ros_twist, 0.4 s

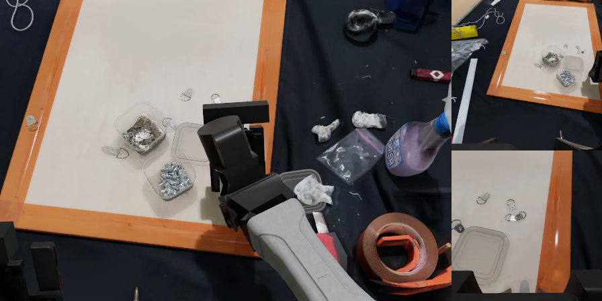R 557 -17 20, 70 1 -71, 3 -100 1, 33. L 339 236 227, 75 1 -66, 1 -100 -1, 74. Camera 217 13 836, 42 -2 -91, -4 -100 0

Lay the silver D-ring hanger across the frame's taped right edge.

right_twist: {linear: {x: 0.000, y: 0.000, z: 0.000}, angular: {x: 0.00, y: 0.00, z: 0.00}}
right_gripper: {position: 0.021}
left_twist: {linear: {x: 0.000, y: 0.000, z: 0.000}, angular: {x: 0.00, y: 0.00, z: 0.00}}
left_gripper: {position: 0.074}
